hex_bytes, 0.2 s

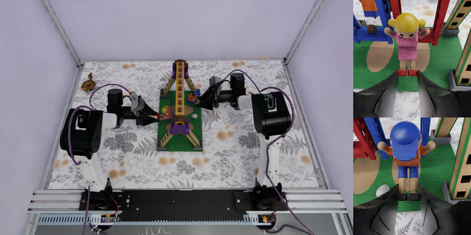R 92 882 603, -99 12 4, 4 4 100, 28. L -99 866 516, 99 10 5, 5 4 -100, 28. Camera 944, -1 86 51, 100 1 0

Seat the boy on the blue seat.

7FC8028017FF7ED809FFF8057FF80881380E811FFF
